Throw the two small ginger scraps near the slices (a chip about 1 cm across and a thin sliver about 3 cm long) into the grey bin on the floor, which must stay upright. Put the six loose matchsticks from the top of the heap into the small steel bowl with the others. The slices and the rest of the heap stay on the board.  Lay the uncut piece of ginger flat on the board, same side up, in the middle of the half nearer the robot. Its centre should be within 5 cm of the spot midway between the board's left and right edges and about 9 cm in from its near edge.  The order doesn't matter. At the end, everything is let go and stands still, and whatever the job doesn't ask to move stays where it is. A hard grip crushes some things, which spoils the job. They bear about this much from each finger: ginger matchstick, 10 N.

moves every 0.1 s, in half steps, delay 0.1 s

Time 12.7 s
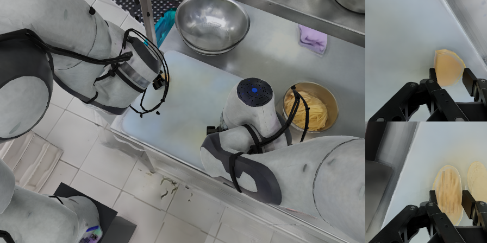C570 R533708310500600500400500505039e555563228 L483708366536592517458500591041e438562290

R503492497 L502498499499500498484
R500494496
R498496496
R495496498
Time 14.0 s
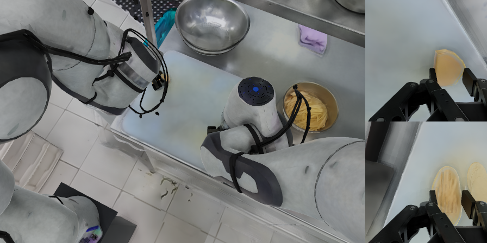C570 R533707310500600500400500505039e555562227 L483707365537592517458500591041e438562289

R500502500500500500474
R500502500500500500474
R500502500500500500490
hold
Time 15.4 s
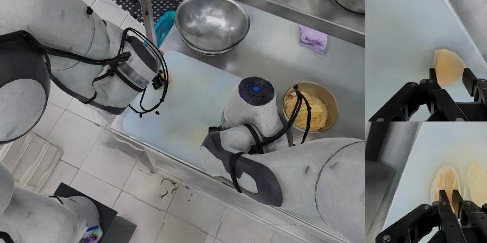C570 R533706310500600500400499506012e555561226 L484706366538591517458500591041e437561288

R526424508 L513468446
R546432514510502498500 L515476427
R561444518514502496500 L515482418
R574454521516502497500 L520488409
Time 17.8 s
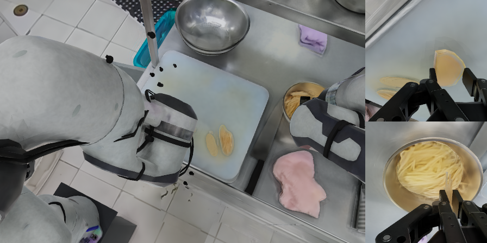C570 R594688331504594533401501511012e568560220 L503703320540590517459501591041e442556269

R523516536 L490524507500498509490
R522516534 L491524509500498509490
R521516532 L490524507498498510490
R517516532 L490526507498498510490
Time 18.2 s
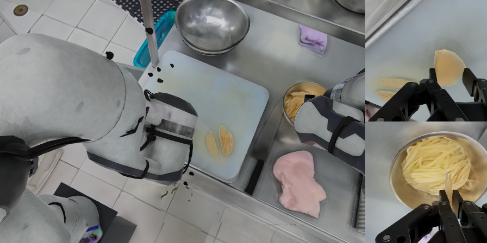C570 R597688333505594534401501511012e570561222 L503704320540590517459501591041e442556270

R511516530 L489526505498498510490
R506516528 L490526507498498510490
R503516525 L490526507500500509490
R503514525 L489524505500500509490
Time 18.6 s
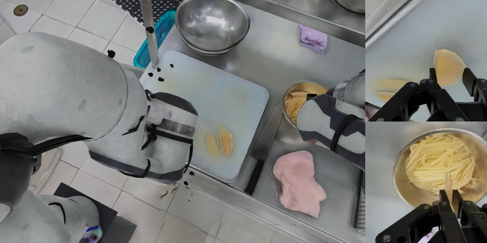C570 R598688334505594534401501511012e571562223 L503705320540590517459501591041e443557271

R504514523 L489524505500500509490
R504510518 L491522504498498510514
R502506510 L491522504497498508514
L491520504497498508514
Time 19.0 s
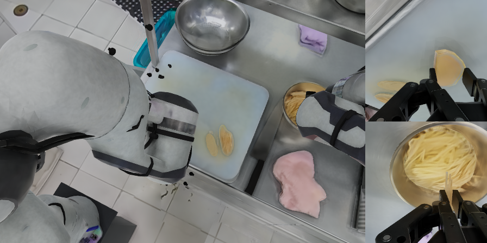C570 R598690336504594535401500511012e572563225 L503705321540590517459501591045e443557271

R499496498 L493516503498498505506
R498494495 L495508504
R498494495 L497502503
R499494494
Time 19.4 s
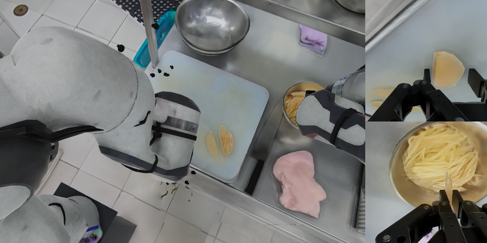C570 R599690337503594535401499511012e573564226 L502708321537592517458501591055e445558274

R499494494 L500494500
R499494494 L499494498
R499494494 L499494498
R499494494 L500494500
R499494494 L500494500
R499496494 L500494500
R499498492 L498494501
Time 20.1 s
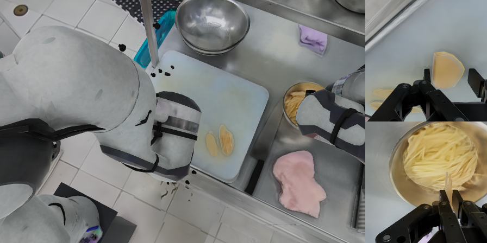C570 R599690337503594535401499511012e572564225 L502708321536592517458500591055e446558274

R499500492 L498494501
R499502492 L498494501
R499502494 L498494501
L497496499
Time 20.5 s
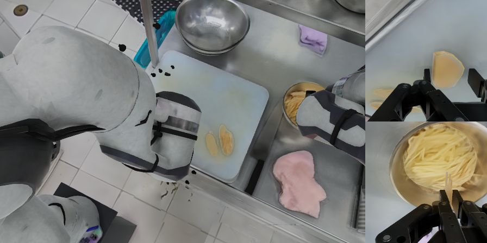C570 R598690337504594535401500511012e572563225 L502708321537592517458500591055e446558274

L497496499
L497498497
L496500495
L496502495
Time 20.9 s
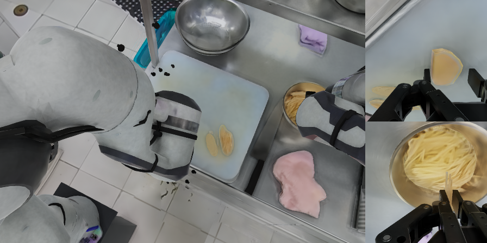C570 R598690336504594535401500511012e572563225 L502707322537591517458500591055e445558274

L498502495
hold
hold
hold
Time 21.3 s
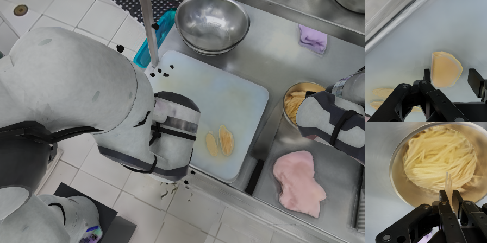C570 R598690336504594535401500511012e572563225 L502708321536592517458500591055e445558273

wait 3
R501510502 L503496501
R502520499 L501492502
R502534499 L501486502
R504548498 L500482500
R505558502 L500476496499502503500
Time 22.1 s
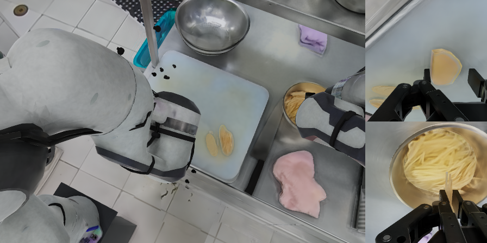C570 R598691336503594534401500511012e572563225 L502707322537591517457500590055e445558273

R506566504 L500472496
R506562508 L502472495499502507500
R505556511 L503472492499504512500
R503542512 L507474490497504517500
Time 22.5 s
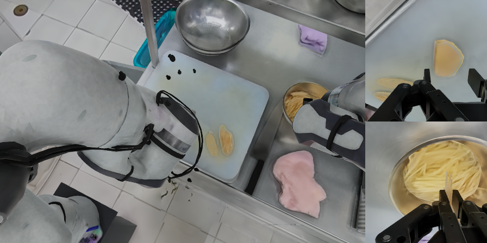C570 R599697334503594534401499512012e574565227 L504703321536592515459501591055e442556269

R502528514 L509476487494504520500
R500520515 L515480484491504524500e464486468
R500516515 L520484480488506527500e466490478
R500516515503498497522 L522486477484506533500e474492490
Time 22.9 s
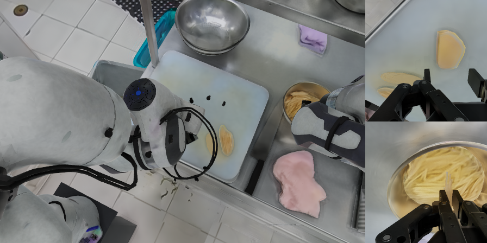C570 R599699334503594534401499512012e575566229 L506701320530595513461500592055e439555265

R500516515503498497522 L521488479484506538500e482496499
R501516513501498497521 L521490484486506542500
R501516511500498500508 L523490492489506543500
R502496505 L532488503490506540500
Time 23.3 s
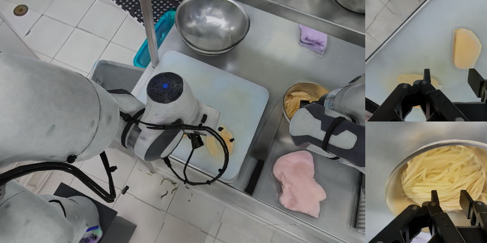C570 R599700334504594535401500512034e575567230 L508700315520598505464502593055e437554263

R501476502 L543488511491506533500
R497446484 L551494512490508526500
R493422466 L556506503487508524500
R491424460 L555514501488506517500
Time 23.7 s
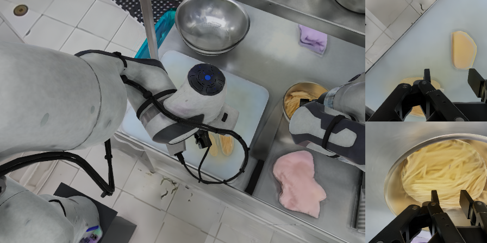C570 R599700336504593536401500511034e575567230 L509697314497600502466497594055e437554264

R486418431 L557518500487506515500
R481420410 L555520501489506514500
R479422395 L554518502489506514500
R477424383 L555516501490506516500
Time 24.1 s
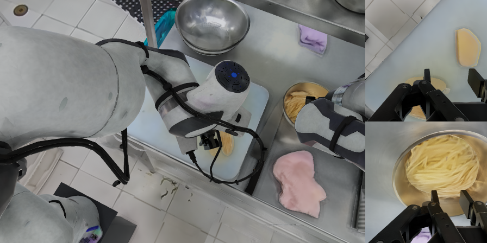C570 R599691333504593537401500511034e572562223 L512697312487599499469497595055e441556269

R477426377 L555516501488506517500
R479432376 L557516500488506517500
R478436374 L557518500488506517500
R479438371 L555522501488506517500
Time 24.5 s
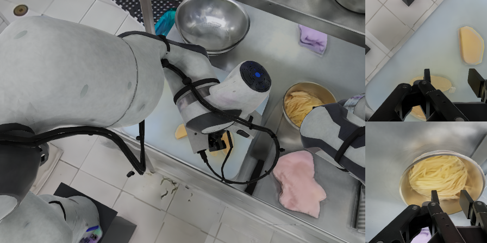C570 R597682321503593537401499511034e564556211 L514697311477597496471497596055e445558273

R478442374 L555524501488506517500
R480442373 L554526502488506517500
R481442372 L554526504490506516500
R482444374 L553526505489504514500
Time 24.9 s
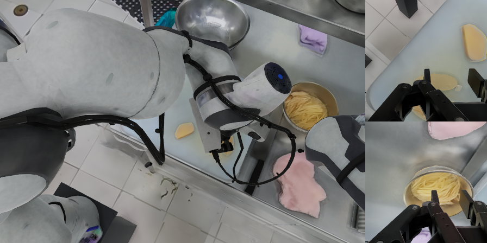C570 R596675308503593535401500510034e554552198 L517697309467594494473497596055e450561278

R479444376 L550528504489504514500
R475444377 L546530505489504514500
R474446384 L545530506491504513500
R474458409 L541528508491504509500
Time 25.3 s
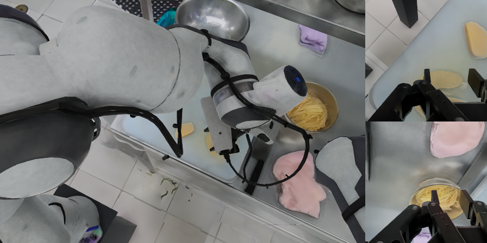C570 R596670295504594534401500511034e546552185 L519698308460591492475498597055e454565282

R476464419 L541528508492504506500
R476470428 L537526509492502506500
R477474431 L535524508494502505500
R480476437 L535524508493502503500
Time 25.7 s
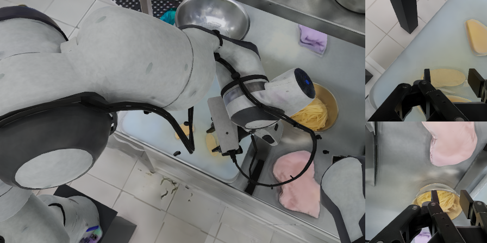C570 R594664285505594534401501511034e537555172 L521699308455589491476498597055e458568284

R481478443 L532524507493502503500
R483484453 L530522508494502501500
R485486456 L530522508495502502500
R485488456 L530524508495502502500
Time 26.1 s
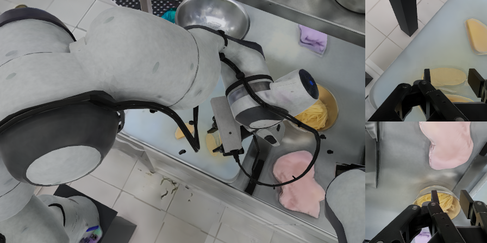C570 R594662280504594535401500511034e533557166 L521700308453588491477498597055e460570285

R485488456 L532524507495502502500
R485486456 L531524506493502503500
R486486456 L527522505495502502500
R487488462 L524520504
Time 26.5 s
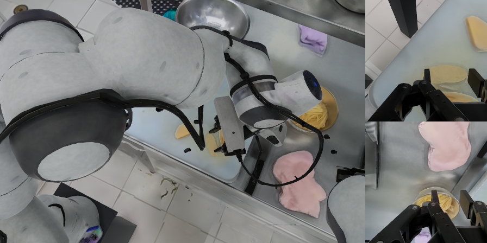C570 R593661278504594535401500511034e531558163 L522701308451587490478498597055e462571286

R489492466e457528464 L522518505
R490494469e462524469 L520514506
R491496471 L519514507
R492498473 L519512507
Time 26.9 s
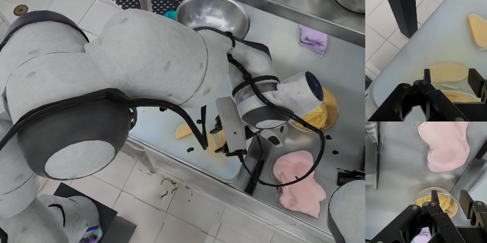C570 R593660277504594535401500511034e530560161 L523701308451586490478498598055e463572287

R492498473 L515514504
R493494479 L512512501
R494490487 L507508501
R496488495
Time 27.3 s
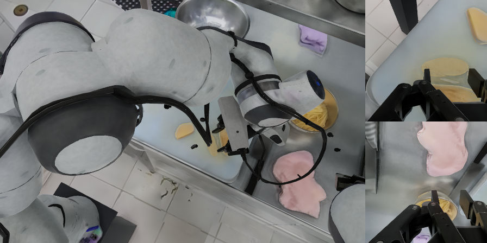C570 R592660274503594534401499511034e528561160 L525703309451586489478499597055e464574289

R497492499 L500496500
R499496503 L499492498
L497492499
R502502504 L497494497
